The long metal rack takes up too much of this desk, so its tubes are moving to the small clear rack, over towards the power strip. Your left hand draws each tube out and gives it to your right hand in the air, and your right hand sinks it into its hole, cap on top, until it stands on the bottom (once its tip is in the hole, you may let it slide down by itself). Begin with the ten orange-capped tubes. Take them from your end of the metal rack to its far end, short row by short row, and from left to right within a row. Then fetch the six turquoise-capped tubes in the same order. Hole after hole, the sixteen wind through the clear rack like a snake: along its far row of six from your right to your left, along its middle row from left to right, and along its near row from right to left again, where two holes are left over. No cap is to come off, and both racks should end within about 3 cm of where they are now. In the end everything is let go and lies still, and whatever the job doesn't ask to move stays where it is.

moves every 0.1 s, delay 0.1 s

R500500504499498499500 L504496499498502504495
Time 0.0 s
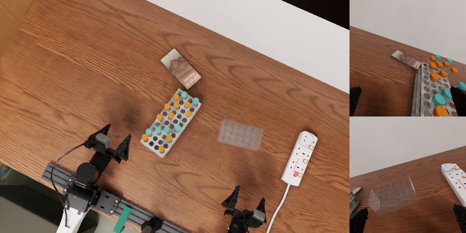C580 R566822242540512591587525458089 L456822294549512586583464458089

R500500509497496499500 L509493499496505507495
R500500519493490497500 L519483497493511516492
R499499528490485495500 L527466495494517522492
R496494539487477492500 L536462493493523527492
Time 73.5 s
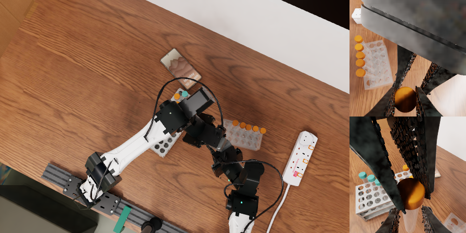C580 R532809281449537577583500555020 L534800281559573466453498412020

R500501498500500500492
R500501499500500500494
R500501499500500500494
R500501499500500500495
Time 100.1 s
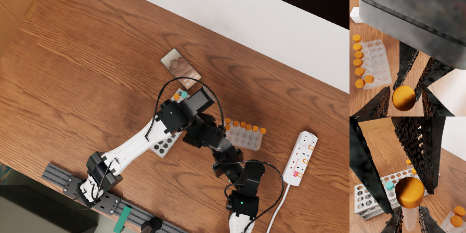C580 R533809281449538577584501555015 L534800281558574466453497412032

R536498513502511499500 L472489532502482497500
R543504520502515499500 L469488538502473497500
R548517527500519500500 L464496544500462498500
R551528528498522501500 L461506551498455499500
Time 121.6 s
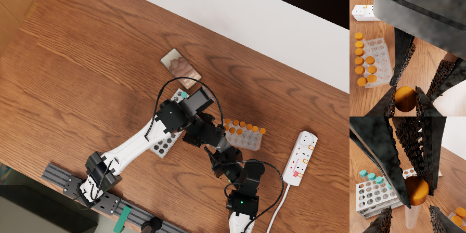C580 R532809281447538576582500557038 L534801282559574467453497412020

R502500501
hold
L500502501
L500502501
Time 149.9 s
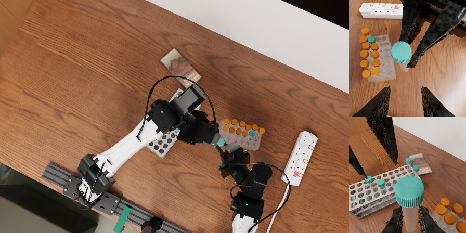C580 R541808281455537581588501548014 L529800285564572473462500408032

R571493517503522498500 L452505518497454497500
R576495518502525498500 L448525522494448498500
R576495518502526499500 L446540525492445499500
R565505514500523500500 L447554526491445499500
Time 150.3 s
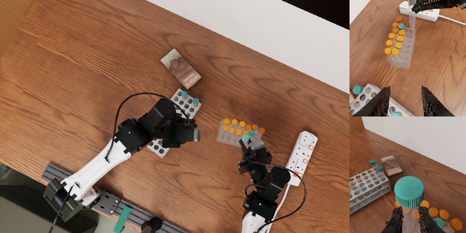C580 R561808284475535590596498528014 L515801289575566505502505400032

R556515510499521501500 L449560527492447499500
R538524507498515502500 L456559524494455500500
R524532503497510502500 L463555520495462500500
R512539502496506503500 L474542514498474500500
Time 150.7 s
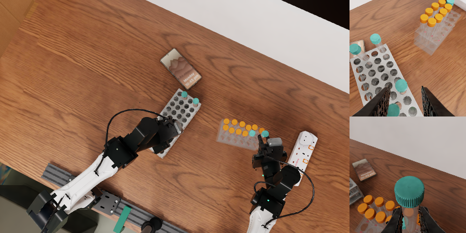C580 R575812288491534594599497511014 L502819294567565536547499412032

R508540502496505502500 L482531509499483501500
R507534504497504502500 L489516505500490501500
R506529504498503501500 L492508504500494501500
R505518506 L494505503500496501500
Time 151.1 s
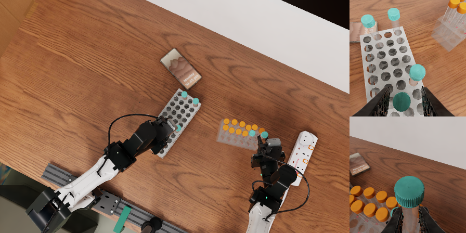C580 R577822288494535593600498508014 L498828297561565545561498421032

R505509506500502500500 L495504502501497501500
R505503505 L495504502
R505503504 L495504502
R504505503 L496503501
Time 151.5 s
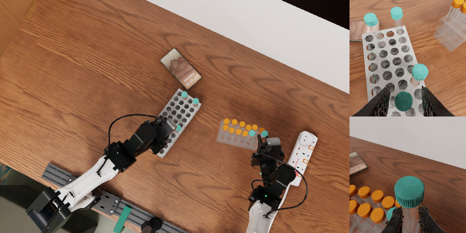C580 R577824289494535594600497507014 L497829297560566546562498422032

R504505503 L498501501
R504504503
R504504503
R503503502
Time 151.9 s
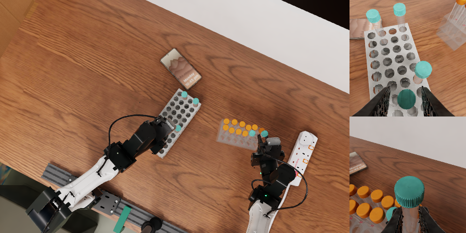C580 R578825290494535593600498507014 L496829297559566547563499423032

R502500502
R501498502
R501498501
R501498501
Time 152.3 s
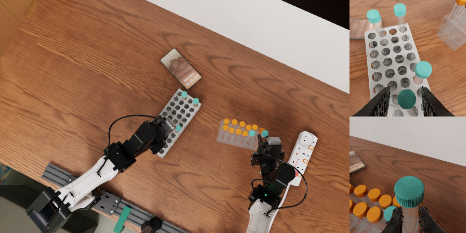C580 R578826290495536593600498506014 L496829297559566547564499423032

R501498501
R501498501
R501497501
R501497501
R501497501
R501498501
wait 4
R500502500 L500503499499500500500
R500505500499500500500 L501507499498500501500
R500510500498499501500 L501513499497500502500
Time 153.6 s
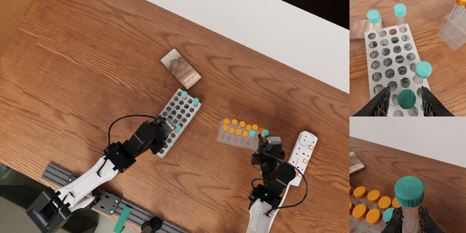C580 R578826290495535593600498506014 L496829297559566547564499423032

R500513501497499501500 L502519499496500504500
R500515501497498501500 L501522499495500505500
R500515501 L500521498495500505500
R500512500 L500514499497500503500
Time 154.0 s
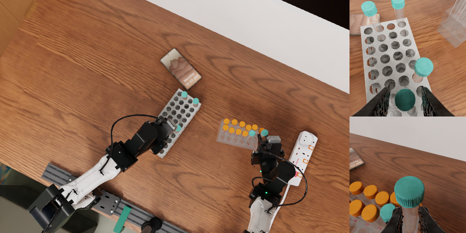C580 R579830291495538592600500506014 L497833297557568546564498423032

R499509499499498500500 L500511499497500502500
R497506498 L500509500
R497504498 L500508500
R498503498 L500507500
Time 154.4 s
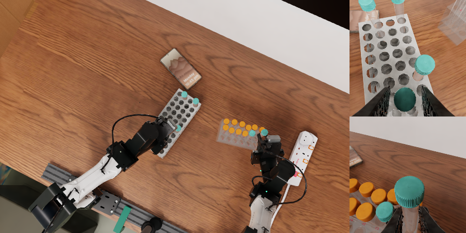C580 R579832291495539592600501506014 L496834297557569545564498423032

R498503498 L500507500
R498503498 L500505500
R498503498 L500503500
R497503498
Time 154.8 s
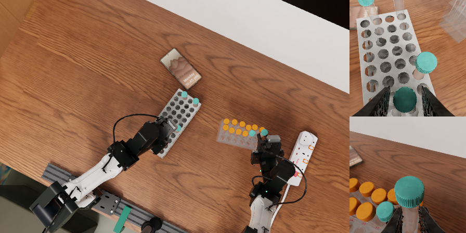C580 R579832291494539592600501506014 L496836297556570544564498423032

R497503498
R498503498
R499503498
R499503498
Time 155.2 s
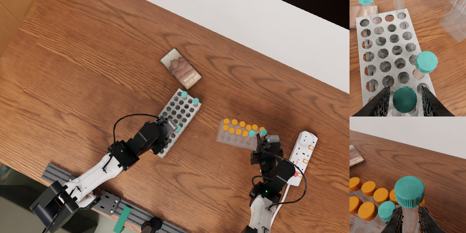C580 R578832291493538592600500508014 L496836297555571544564498423032

R499502499
R499503499
R499503499
R500503498
R500502498
R500502499
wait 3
R500501499500500500525 L500499500501500500495
R500500500500500500525 L500499500501500500495
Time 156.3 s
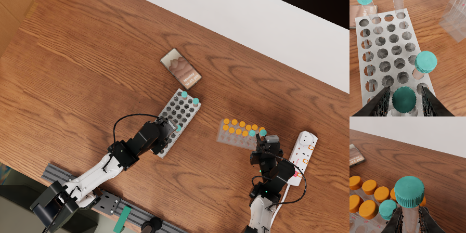C580 R578833291493539592600500508020 L496836297556571544564498423031

R500500500500500500513 L500499500501500500492
L500499501500500500492
L500499501501500500492
L500499501501500500492
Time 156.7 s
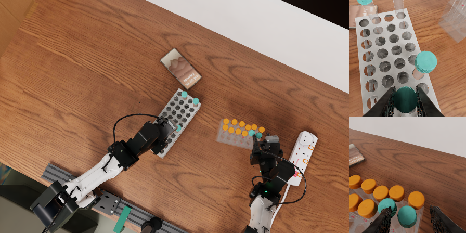C580 R578833291493539592600500508038 L496836297556571544564498423021

L500500500500500500492
L500500501500500500495
L500499501500500500506
R501491502501500499500 L503488503502500499500
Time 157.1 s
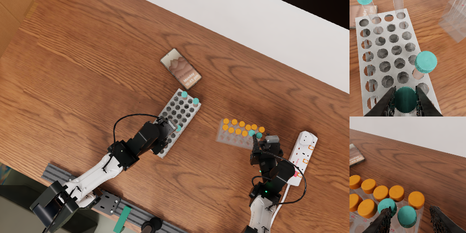C580 R578833291493539592600500508038 L496836297556571544564498423020

R503483504502500498500 L507476505503500497500
R501472503502499498500 L507462506503500497500
R500457503503499497500 L507450506504500496500
R495441502506497496500 L506438505505500495500
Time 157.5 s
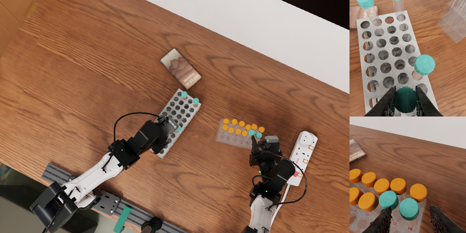C580 R577835289491544589600504508038 L497832297555572543564498423020

R491432500508495495500 L504432504505500494500
R482434496508492495500 L502432503505500495500
R475438494508489496500 L501435501504500496500
R467447492508486496500 L500440500503500497500
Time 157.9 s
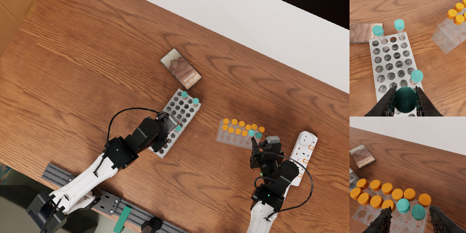C580 R574822287487545589599505511038 L497816297556571544564498423020

R462454491509484496500 L500443501503500497500
R458465489508482496500 L504450499503504497500
R455472486508482497500 L509459497503508497500
R454479484507482497500 L521472493503519499500
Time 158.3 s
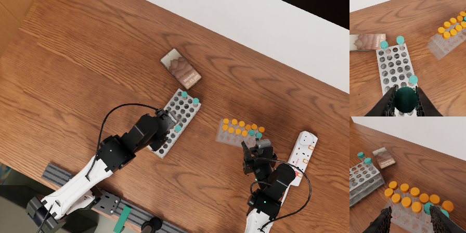C580 R563813283475542587597504526038 L498800296557570544563498422020

R453486481506482498500 L532482488503528500500
R456490481504482499500 L544487482504540501500
R458491482504483499500 L551487477504548501500
R463490485505485498500 L557487472505554499500
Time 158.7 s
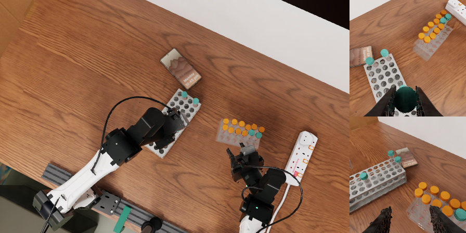C580 R550811278460540582591504542038 L507796295565571528541499409020

R466490487505487498500 L559488469506557498500
R471492495504490499500 L555493467505556497500
R474493502503493499500 L551496469504553496500
R478494509503496499500 L540500474503545495500
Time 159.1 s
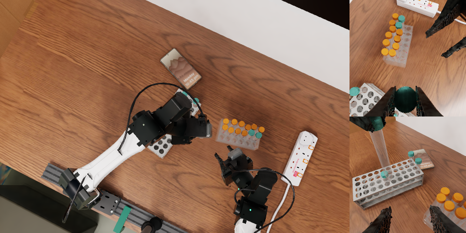C580 R540810275451539578585502553038 L525797288566575492490497400020

R483495514 L532502478503537495500
R489498516 L518502483502525495500
R492498516 L510501488501516495500
R497494512 L504498492500509496500
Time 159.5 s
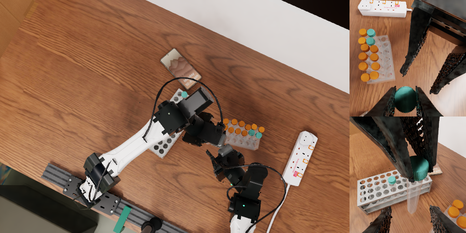C580 R533811278447538576582501557038 L534801283559575471459497409020

R499490509 L503495494499506497500
R501487507502502500500 L503495495499504497500
R501487507503502500500 L503496495499504497500
R501487507503502500500 L503496496499503497500
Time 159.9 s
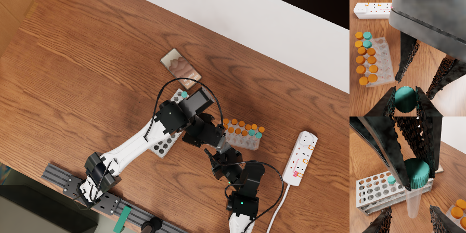C580 R532812279448539576583502556038 L534801282559575469455498411020

R501487506503501500500 L503496496498503498500
R501489505 L503496497499502498500
R500493503 L502497498
R500497501 L501499498
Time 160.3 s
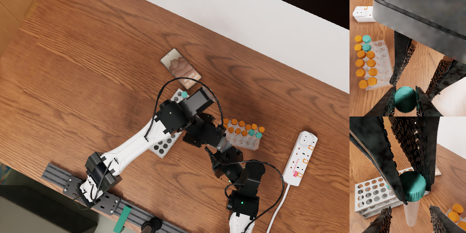C580 R533809281448538577583501555038 L534801281559574467453498412020

hold
hold
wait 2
R500499501500500500495
R500499500500500500495
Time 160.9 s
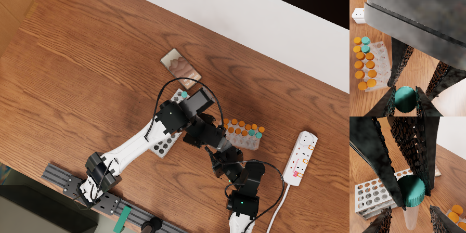C580 R533809281448538577583501555037 L535800281559573466453498412020

R500500500500500500492
R500501500500500500492
R500501500500500500492
R500501500500500500492
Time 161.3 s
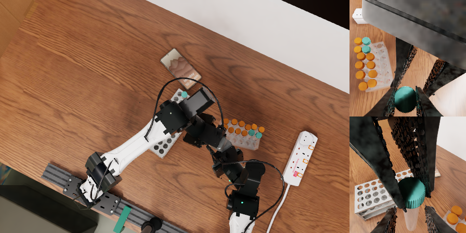C580 R533808281449537577583501555026 L535800281560573467453498412020

R500501500500500500492
R500502500500500500492
R500502499499500500492
R499502499499500500493
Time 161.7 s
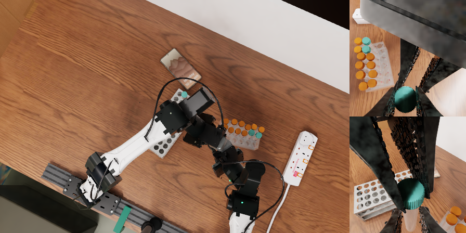C580 R533808281449537577583500555015 L535800281560573467453498412020

R499502499499500500494
R499502499499500500495
R499502499499500500495
R499502499499500500506
hold
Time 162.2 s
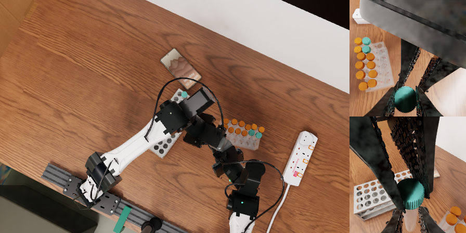C580 R533808281449537578583500555014 L535800281560573467453498412020

hold
hold
hold
hold
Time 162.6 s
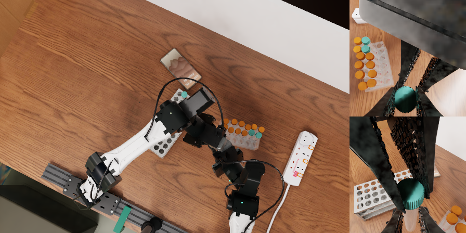C580 R533809281449538577584501555014 L535801281559573466453498412020

hold
L500499500500500500514
L500499500500500500512
L500499500500500500507
R502499500
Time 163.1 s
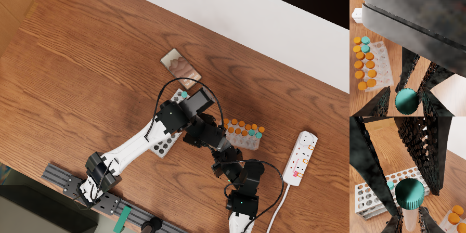C580 R532809281449538577583501555014 L535801281559573466453498412032

R502499500
hold
R504500499 L496497502
R506500497 L493495504
R514501496500502500500 L485491509500496500500
R524501494500505500500 L480487514501493498500
R538500496502511500500 L474486519501482498500
